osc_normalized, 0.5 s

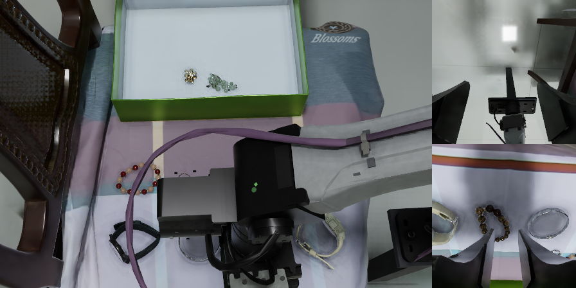R -3 -90 45, -24 0 -97, -5 100 1, 30. L 277 440 300, 45 -2 -89, 0 -100 2, 87. Camera -115 -40 698, 36 -2 -93, -5 -100 0

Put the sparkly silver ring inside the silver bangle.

[0.328, 0.539, -0.051, -0.013, -0.261, -0.394, 0.30, 0.000, 0.000, 0.000, 0.000, 0.000, 0.000, -1.00]
